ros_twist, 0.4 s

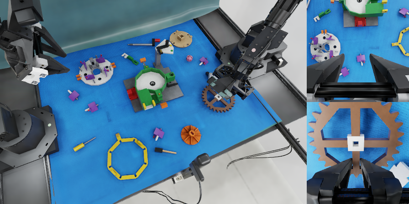R -112 -291 39, 1 -2 -100, 96 29 1, 12. L 25 226 299, 6 -57 -82, -99 4 -10, 42. Camera -331 135 646, 42 -20 -89, -39 -92 2

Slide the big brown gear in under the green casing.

right_twist: {linear: {x: -0.001, y: 0.000, z: -0.002}, angular: {x: 0.00, y: 0.00, z: 0.00}}
right_gripper: {position: 0.000}
left_twist: {linear: {x: 0.000, y: 0.000, z: 0.000}, angular: {x: 0.00, y: 0.00, z: 0.00}}
left_gripper: {position: 0.042}
